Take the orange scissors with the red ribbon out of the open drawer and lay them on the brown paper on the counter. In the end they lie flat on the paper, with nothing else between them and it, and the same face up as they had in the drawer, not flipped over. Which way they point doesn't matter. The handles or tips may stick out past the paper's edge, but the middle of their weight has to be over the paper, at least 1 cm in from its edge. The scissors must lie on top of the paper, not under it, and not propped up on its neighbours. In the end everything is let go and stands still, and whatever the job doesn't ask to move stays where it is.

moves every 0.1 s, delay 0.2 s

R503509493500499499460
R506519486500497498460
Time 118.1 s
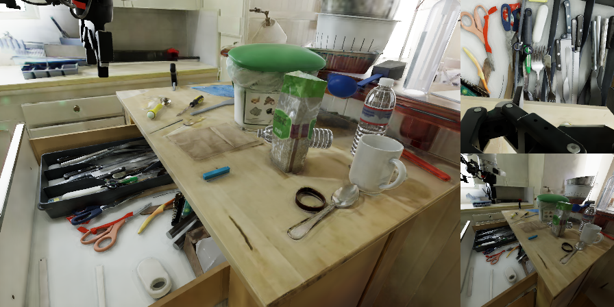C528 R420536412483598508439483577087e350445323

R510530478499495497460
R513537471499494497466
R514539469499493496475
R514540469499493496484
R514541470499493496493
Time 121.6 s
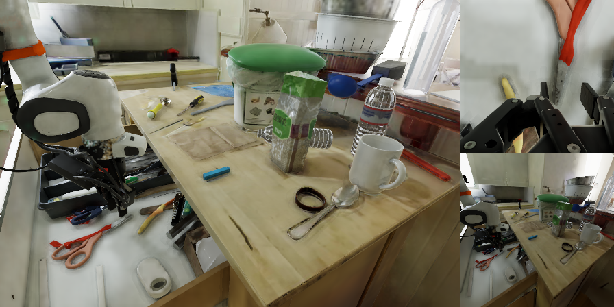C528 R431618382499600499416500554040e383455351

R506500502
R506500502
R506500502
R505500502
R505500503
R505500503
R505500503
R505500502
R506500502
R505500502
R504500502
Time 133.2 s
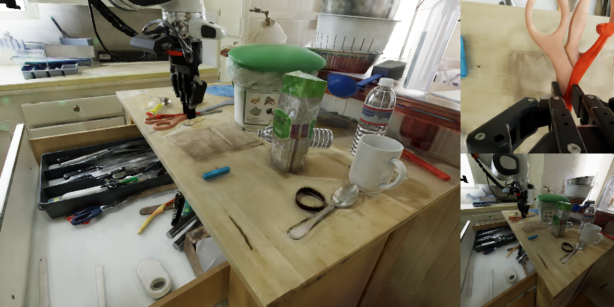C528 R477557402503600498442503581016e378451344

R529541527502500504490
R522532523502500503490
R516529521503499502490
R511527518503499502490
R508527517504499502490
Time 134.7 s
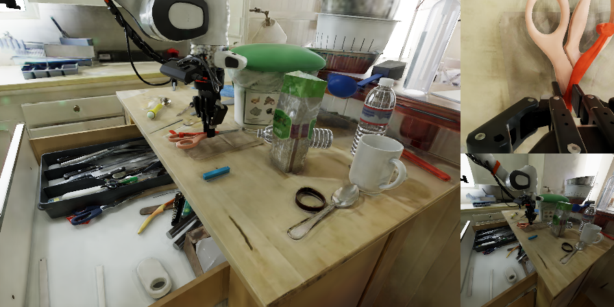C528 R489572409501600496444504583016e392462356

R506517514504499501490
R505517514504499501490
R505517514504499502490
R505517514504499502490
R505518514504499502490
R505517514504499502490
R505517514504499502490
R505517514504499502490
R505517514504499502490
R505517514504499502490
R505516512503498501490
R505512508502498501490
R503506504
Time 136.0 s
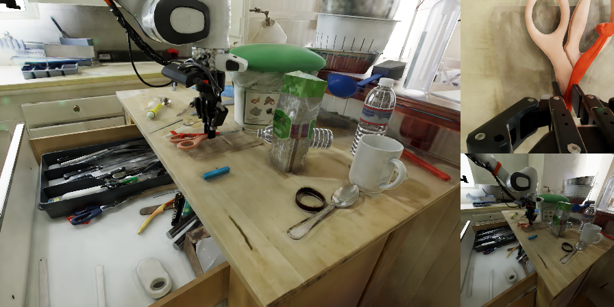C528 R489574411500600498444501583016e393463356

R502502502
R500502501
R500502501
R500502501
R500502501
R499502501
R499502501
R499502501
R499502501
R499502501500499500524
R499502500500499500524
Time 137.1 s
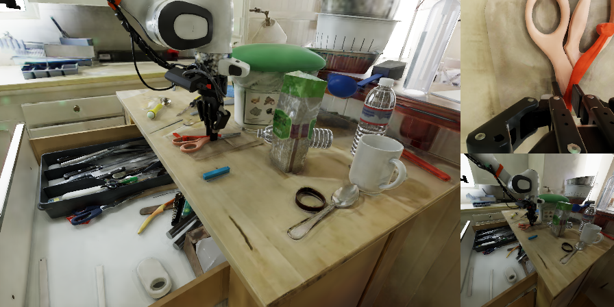C528 R491576412500600499444500583017e395464357

R499502500500500500523
R500501500500500500515
R500500500501500500506
hold
hold
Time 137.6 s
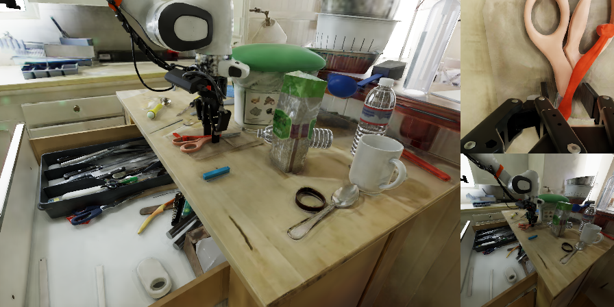C528 R490577412499600499443500582040e395464358

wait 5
R499492499
R499485499
R499470499
R498456498
R495437497
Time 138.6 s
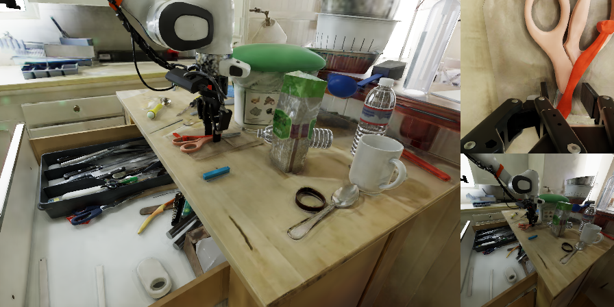C528 R491576413500600500443500582040e395464357

R494423495
R494439494
R494461492
R495484491497500501500
R496498492496500501500
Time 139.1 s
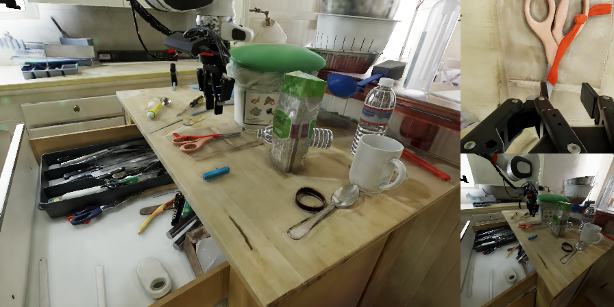C528 R492557415500600503443498582040e391460354

R497501492496500501500
R497501492496500501500
R497501493496500501500
R497501493496500501500
R498500493496500501500
R498500493496500500500
R498500493496500500500
R498500493496500500500
R498500493496500500500
R498500493496500500500
R498500494497501500500
R499499496
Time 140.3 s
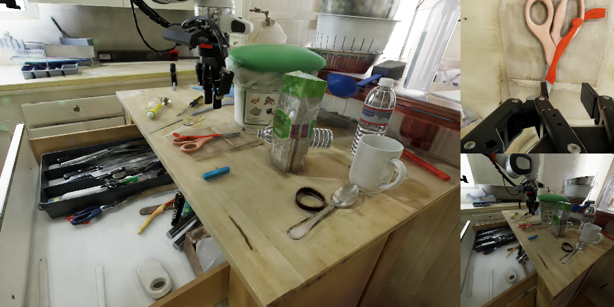C528 R491554414500600502442498582040e390459353

R499499497
R499499498
R499499498
R499499498
R499499498
R499499498
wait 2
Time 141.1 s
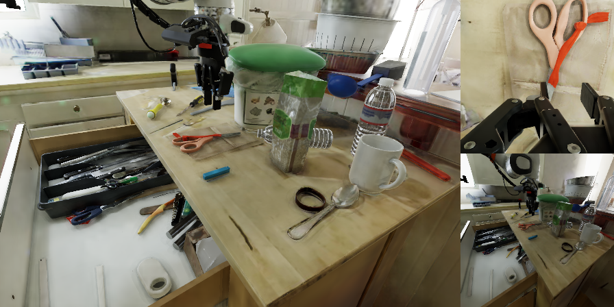C528 R491554413500600501442499582040e390459353

hold
hold
hold
hold
hold
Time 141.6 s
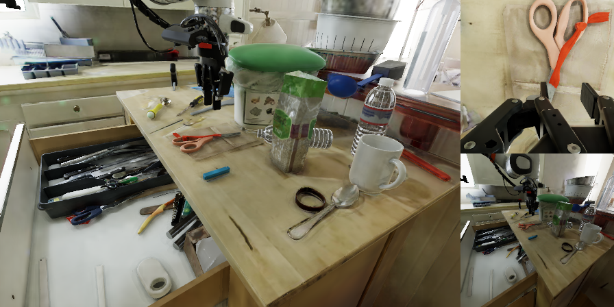C528 R491554412500600500443500582040e390459353

hold
hold
hold
hold
hold
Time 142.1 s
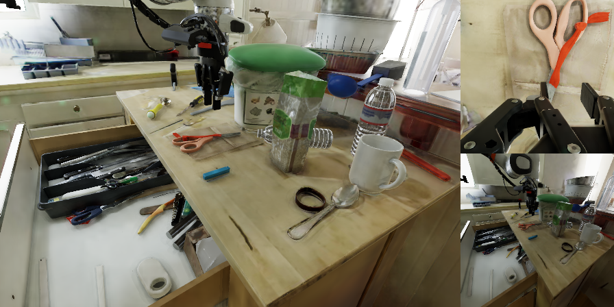C528 R491554412500600500443500582040e390459353

hold
hold
hold
hold
hold
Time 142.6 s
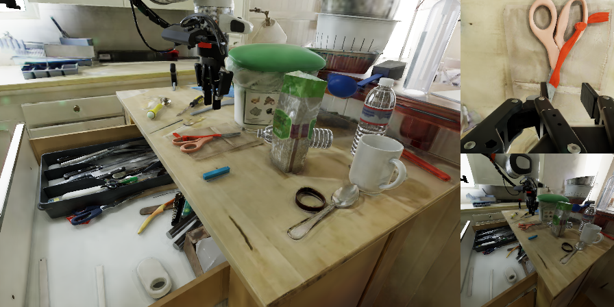C528 R491554412500600500443500582040e390459353

done
